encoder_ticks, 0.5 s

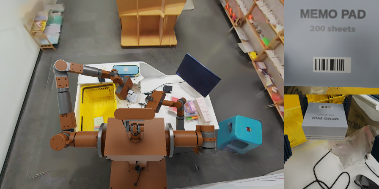R joints 110 -91 -95 -120 48 94 -36, 358 -43 292, 39 78 -49, 90 -43 5, 88. L joints -24 81 33 -103 -126 43 43, 395 59 261, -14 -31 -94, -92 40 0, 74. Camera -176 -23 1370, 47 -1 -88, -1 -100 1
3300,1013,964,679,2599,3119,1642,88,1769,2964,2419,877,612,2541,2532,74

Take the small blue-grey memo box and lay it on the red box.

3301,993,954,711,2588,3109,1650,88,1780,2981,2406,902,607,2557,2555,34
